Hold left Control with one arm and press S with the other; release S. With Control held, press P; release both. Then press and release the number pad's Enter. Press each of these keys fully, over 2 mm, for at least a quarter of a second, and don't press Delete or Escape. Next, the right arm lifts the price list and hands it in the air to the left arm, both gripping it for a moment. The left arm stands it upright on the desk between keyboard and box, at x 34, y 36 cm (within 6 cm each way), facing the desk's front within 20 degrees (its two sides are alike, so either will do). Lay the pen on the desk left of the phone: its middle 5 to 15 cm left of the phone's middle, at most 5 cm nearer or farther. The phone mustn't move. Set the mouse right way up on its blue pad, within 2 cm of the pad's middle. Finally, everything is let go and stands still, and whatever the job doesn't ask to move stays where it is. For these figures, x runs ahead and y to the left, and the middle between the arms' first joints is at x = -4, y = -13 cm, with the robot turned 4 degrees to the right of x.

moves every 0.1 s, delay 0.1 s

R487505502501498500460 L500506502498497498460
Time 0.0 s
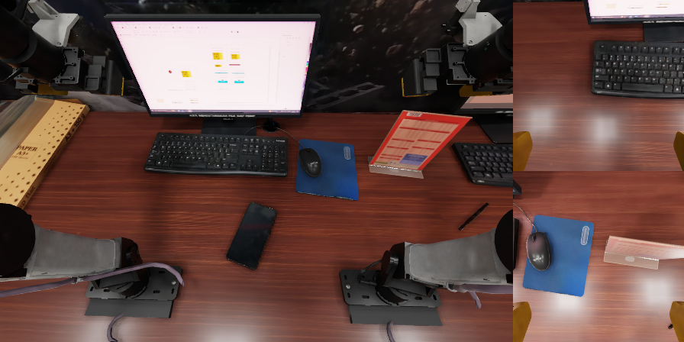C554 R582572341506589545600496495094 L424566346498585552600501502094

R474510504502495501460 L499512503497493497460
R454516506504492502460 L499522505494488494460
R442517505506490502460 L498528508493484492460
R433520505506490503460 L498534510491479490460
R432522505506491503477 L498537511490476489477
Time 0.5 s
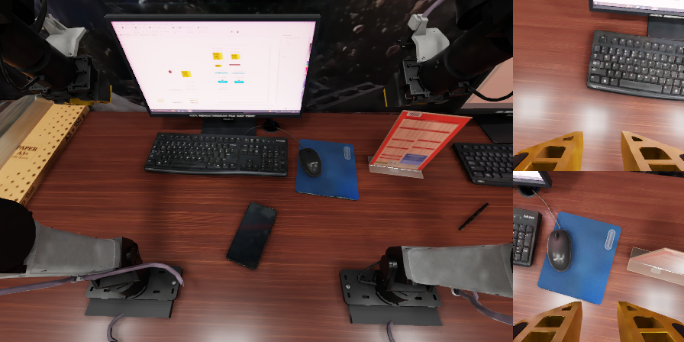C554 R563580345496587548599498512004 L423575348498589545599494516005

R432524506505492503500 L498538511490474489495
R433524506505492503500 L497539511490473489500
R433524507505492503500 L497538510490472489500
R433528508504492503500 L498539510490472488500
R433532509503492502500 L498539510490472488500
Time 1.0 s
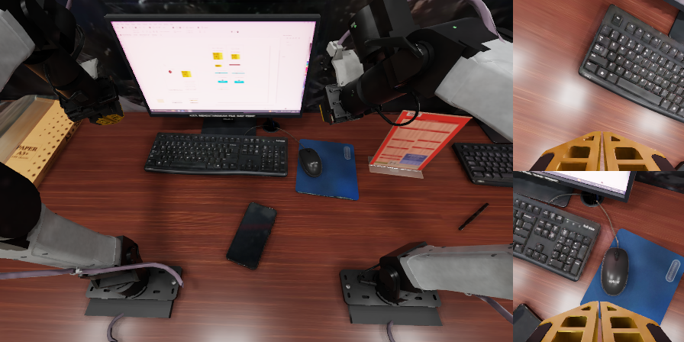C554 R534590348483583554595500530000 L422590353499595531588486545000

R433532508503491502500 L499539510489472488500
R432531508504490501500 L499539510489472487500
R432531508504490501500 L499540511490472487500
R432532508504489501500 L498540510490472487500
R432532508504489501500 L499539510490472486500
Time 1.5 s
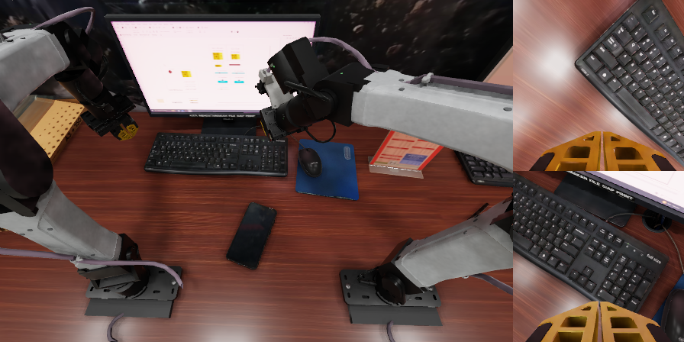C554 R503603352470578555588501547000 L421607358504599516567485573000

R430530508504488501500 L499540510489471486500
R427524510505487502500 L500540510489471486500
R423517513507486503500 L500539509489472486500
R422514513508485504500 L500537509490473487500
R421516513508484504500 L501531508491476488500
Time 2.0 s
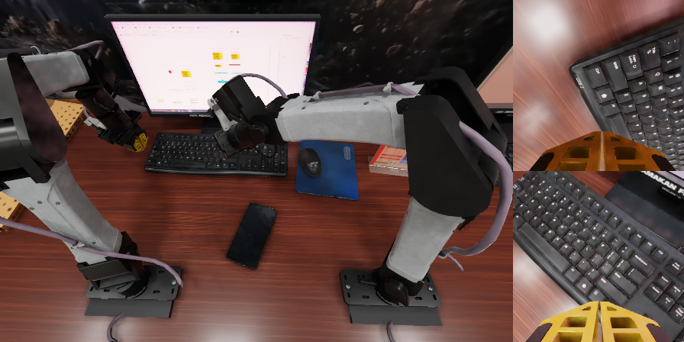C554 R475619355460576552580500561000 L419624363515599505536490593000

R421518513507484504500 L501527507492479489500
R421520516506486504500 L501519506495484491500
R421520519505487504500 L500513506497487493500
R428518520504489504500 L500507505499492495500
R436516520503491503500 L500504503499495497500
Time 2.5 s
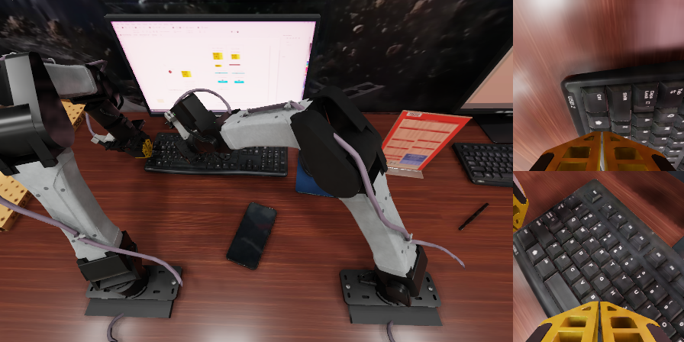C554 R445632363451571550570497572000 L418633365524597500515496599000

R451511514503493503500 L499502503500497498500
R461505509503494503500 L499502503500497498500
R475499501502495502500 L499502503
R482494498502495503500 L499502503
R488493496501496503500 L499501503
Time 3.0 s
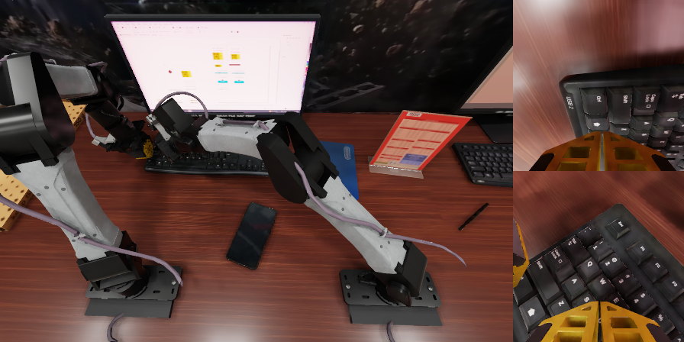C554 R431639369448570549566496575000 L418634365525597500512497599000

R489495496501496502500 L499499502
R489495496501497502500 L499499502
R490495496501497502500 L499499502
R492498495500497501500 L499499502
R495500497 L500499502
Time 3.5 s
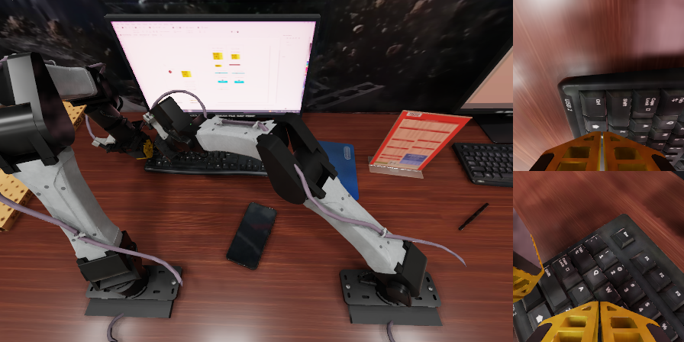C554 R429637369446569549565496576000 L418634365526596500511497599000

R497501498 L499499502
L499499502
L499498502
L500498502
L499498502
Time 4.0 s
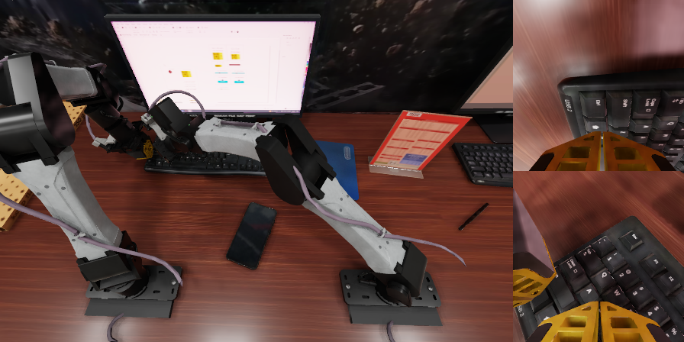C554 R428637368445569548564497577000 L418634365526596500511497599000

L500499501
hold
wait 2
R499504501 L500506499498500500500
R498508503499500499500 L500512497496500499500
R499512502 L500516496494500498500
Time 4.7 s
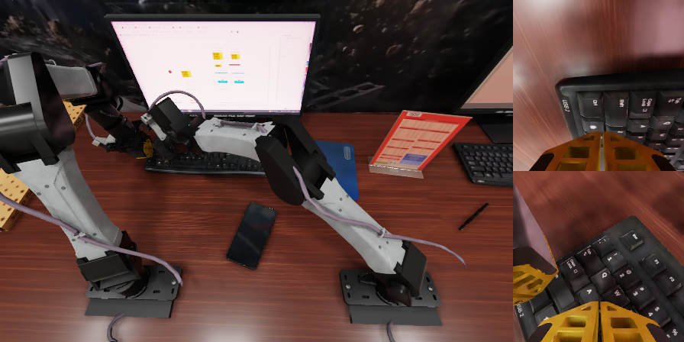C554 R428637368446569548564497577000 L418635366526596500511497599000

R500512501499500498500 L500516495494500498500
R501507500 L500513497496500499500
L501511496496500499500
R500498501 L501507497
R500498501 L500505498
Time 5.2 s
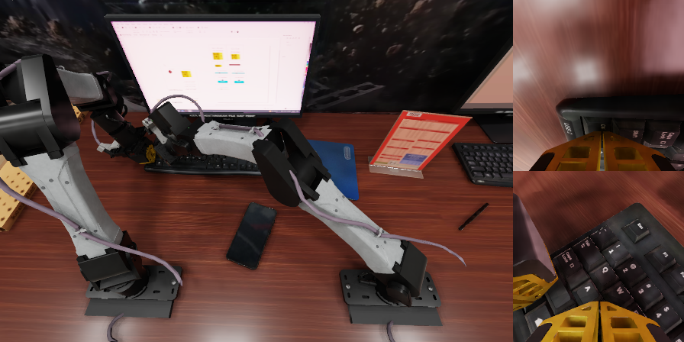C554 R428641368447571547564497577000 L418640365528596494510503599000

R500498501 L500505497
L500505497
L500505497
L500505497
L500505497
L500505497
R501503500 L501505497
R501508500499500499500 L500505497
R502513499 L500505497
R502516499498500498500 L500505496
R502515499 L500505497
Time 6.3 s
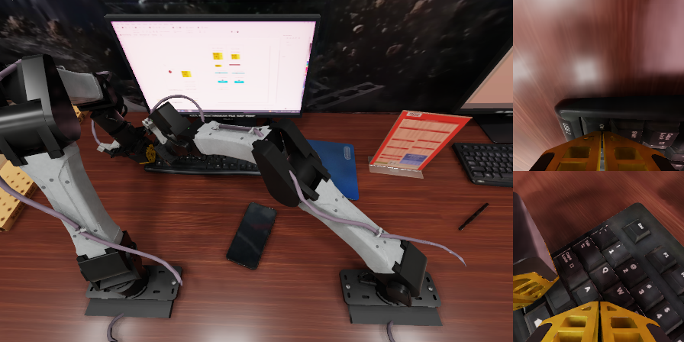C554 R428642368447571547563496577000 L418640365529596494510503599000

R502512499 L501505496
R502509499 L501505496
R502509499 L500505496
R502509499 L501505496
R502509499 L501505496
R502509499 L501505496
R502508499 L501505496
R502508499 L501505496
R502508499 L501505496
R502508499 L501505496
R502508499 L501505496
R502508499 L501505496
R502507499 L501505496
R502507499 L501505496
R502507499 L501505496
R502507499 L501505496
R502507500 L501505496
R502506500 L501505496
R501491501501501501500 L501505496
R499476502502501503500 L501504496
R504462503504501505500 L501504496
R508446504505500507500 L501505496
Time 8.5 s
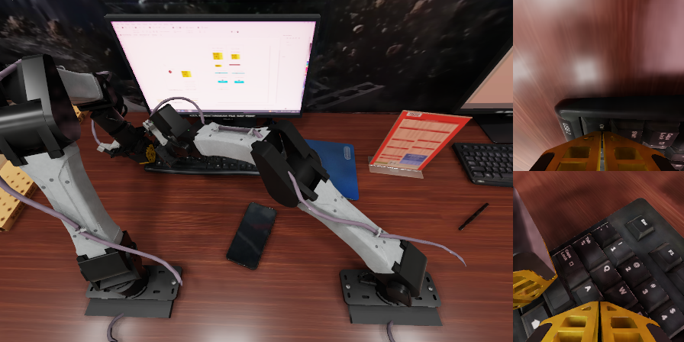C554 R427643368447571546563497577000 L418640365529596494510503599000

R522443505503502505500 L500505497
R532439507501505502500 L500505496
R551441513499508499500 L501505496
R564441519498511497500 L501504496
R567442521498513497500 L501504496
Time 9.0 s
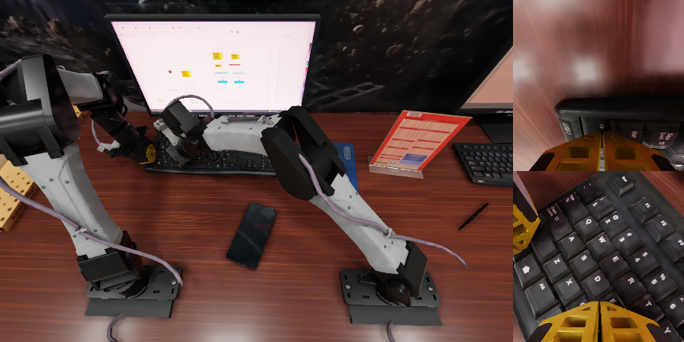C554 R440643365454579541564498577000 L418640365529596494510503599000

R564444521499513497500 L501505496
R546458516501510498500 L500505497
R530470512502507500500 L500505496
R516476510503505501500 L501505496
R512483507503503500500 L501505496
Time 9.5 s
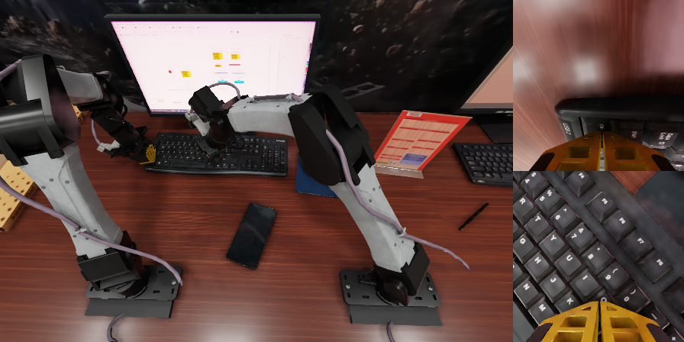C554 R461642369468587537572498570000 L418640365529596494510503599000

R510483508503503500500 L501504496
R510483507503503500500 L501505496
R510482507503503500500 L500505496
R510482507503503500500 L500505496
R510482508503503500500 L501505496
R510482507503503500500 L501505496
R509483507503503501500 L501505496
R507482507503503501500 L501504496
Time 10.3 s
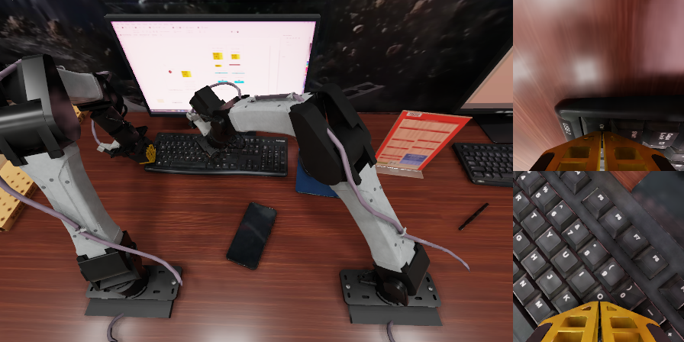C554 R463642369468588536572498569000 L418640365529596494510503599000

R504482507504502501500 L501505496
R499481506504501502500 L500505496
R497481504504501503500 L500505496
R496482503503500503500 L501504496
R496486502503500503500 L501505496
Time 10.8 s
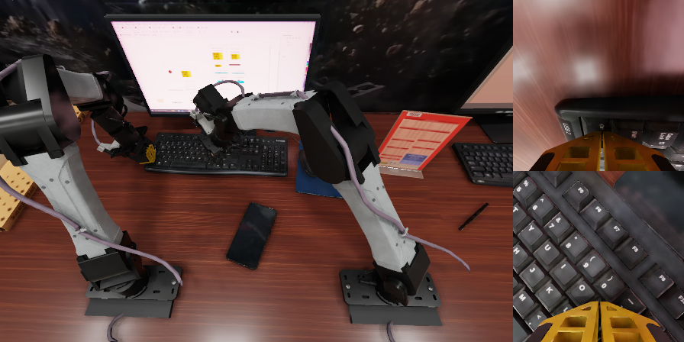C554 R465641370471588538574496567000 L418640365529596494510503599000

R495491502 L500505497
R496495501 L501504496
R497498500 L501504496
R497499500 L500505497
R497499499 L500505497
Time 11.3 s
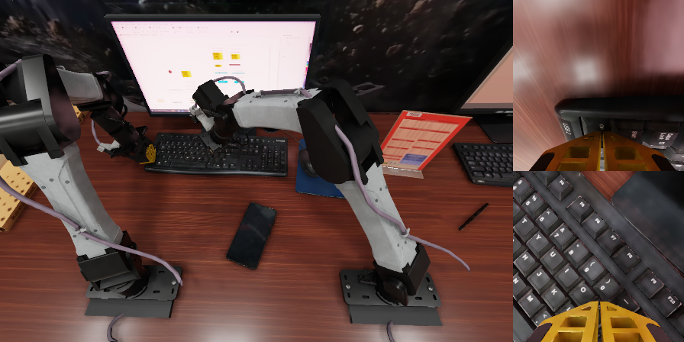C554 R465638371469586540574496567000 L418640365529596494510503599000

R498500499 L500505497
L500505497
R501504498499500499500 L501505497
R502507497 L500505496
R503512497498500498500 L501505496
R503515497497500497500 L501505496
R503517498497500497500 L501505496
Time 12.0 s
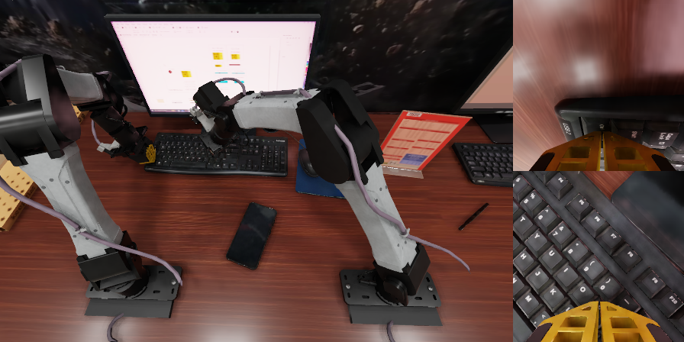C554 R465639371469587540574496567000 L418640365529596494510503599000

R503521497497500497500 L501505496
R502521497497500497500 L501504496
R502521497496500497500 L501505496
R503520497497500497500 L500505496
R502520497497500497500 L501505496
R502520497497499497500 L501505496
R502520497497500497500 L501505496
R502520497497500497500 L501505496
R502518497497500497500 L501504496
R502513498498500498500 L501505496
R501506499 L500505496
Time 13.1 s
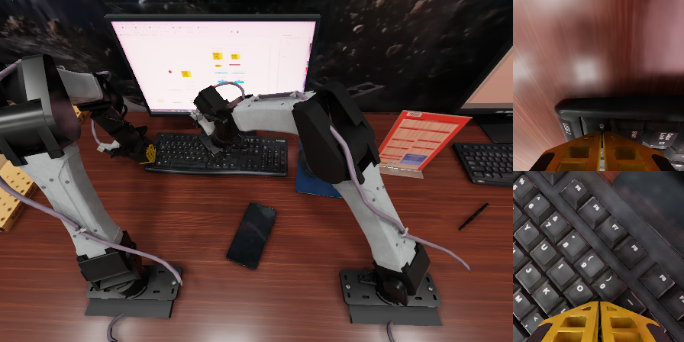C554 R466643370471588538574496567000 L418640365529596494510503599000

R501505499 L500505496
R501505499 L501505496
R499490501501500501500 L501505496
R498475502503500503500 L501505496
R502459502506500506500 L501489496
R507444501508500508500 L501474496
R521441496508503509500 L500466499
R531439497509506510500 L498462505504501502500
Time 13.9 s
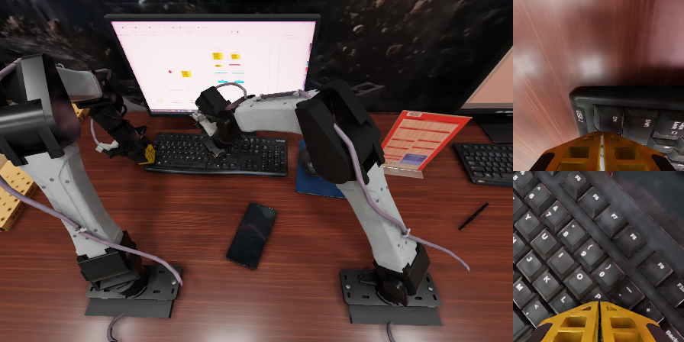C554 R468641368471588538574496567000 L419638363530595489510508599000

R551448493509512509500 L498470505505501502500
R565460489508516507500 L498477505505501502500
R575469484506518506500 L498482504505501502500
R577472485506520506500 L498484502505501502500
R573473487507519506500 L499485502505501502500
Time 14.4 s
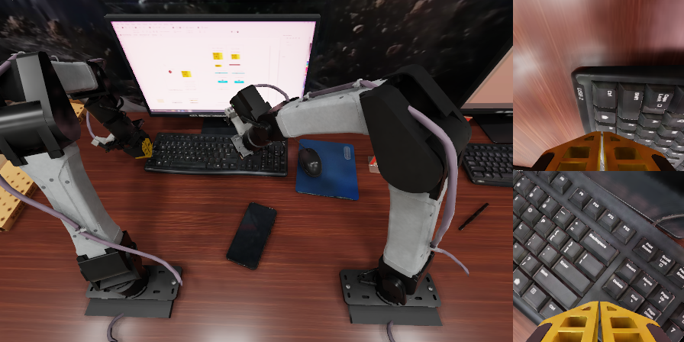C554 R491634362473584547584497554000 L418633364530595489510509599000

R569474488507519505500 L499485502505501502500
R552488490504514502500 L499486501504501502500
R537501493501510500500 L499491500
R521508497499505499500 L500497500
R513509498498503499500
